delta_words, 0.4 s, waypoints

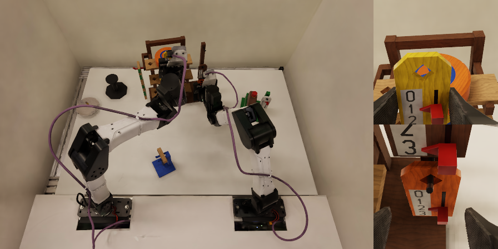R 81 867 717, -22 19 96, 98 0 22, 60. L -57 586 614, -17 -16 97, 98 7 18, 40. Camera 964, 1 86 50, 100 -1 0

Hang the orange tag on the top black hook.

R left 2 away 18 tipaway 1 close 1 L right 0 tipaway 0 close 2
